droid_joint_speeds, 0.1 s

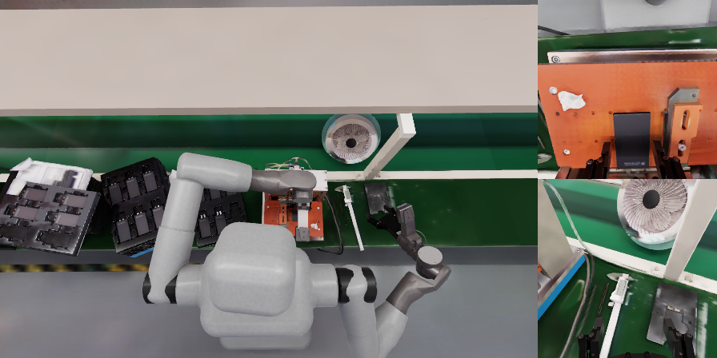R joints -41 16 61 -118 10 24 71, 263 -438 153, 76 32 -57, 38 -93 -1, 70. L joints -101 -11 110 -85 -13 -1 -69, 277 -139 134, 0 0 -100, 2 100 0, 49. Camera -7 -34 1206, 36 1 -93, 0 -100 -1

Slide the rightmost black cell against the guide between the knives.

[0.00, 0.00, 0.00, 0.00, 0.00, 0.00, 0.00, 0.00, 0.41, -0.02, -0.34, 0.18, 0.45, 0.05, -0.30, 0.91]
